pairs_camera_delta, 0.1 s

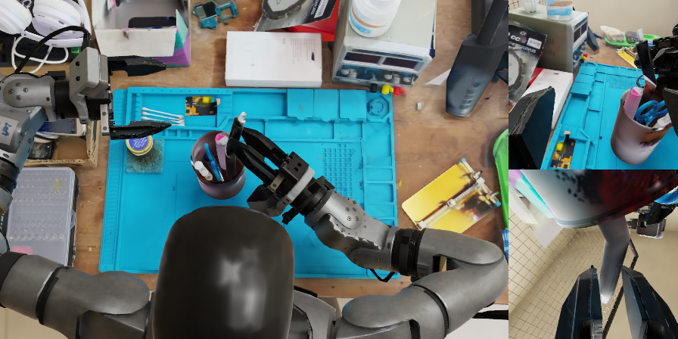R -17 -41 828, -76 -65 -3, -49 60 -63, 18. L -124 -97 818, 98 -7 18, 12 94 -33, 80. Camera 955, 0 -26 -97

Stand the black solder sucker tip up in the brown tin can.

R: position x=+0 y=+4 z=+12 rotation rx=-0.2 ry=+0.1 rz=-0.2 grip=-3 | L: position x=+0 y=+0 z=+0 rotation rx=+0.0 ry=-0.1 rz=+0.1 grip=+1
